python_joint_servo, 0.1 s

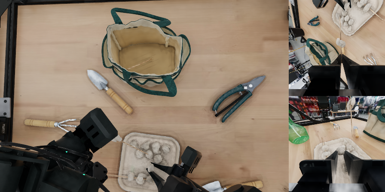R joints 26 126 63 24 49 30, -97 30 41, 45 79 -41, 87 -49 1, 13. L joints -15 85 65 -53 -28 43, -4 140 155, 38 -37 -85, -48 71 -52, 1. Camera 4 -1 706, 12 8 -99, 0 -100 -8
right.servo_j([0.457, 2.199, 1.105, 0.424, 0.854, 0.524])
right.gripper.move(0.013)
left.servo_j([-0.262, 1.489, 1.138, -0.933, -0.481, 0.748])
left.gripper.move(0.001)

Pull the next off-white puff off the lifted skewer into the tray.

right.servo_j([0.451, 2.184, 1.103, 0.412, 0.845, 0.527])
right.gripper.move(0.041)
left.gripper.move(0.000)
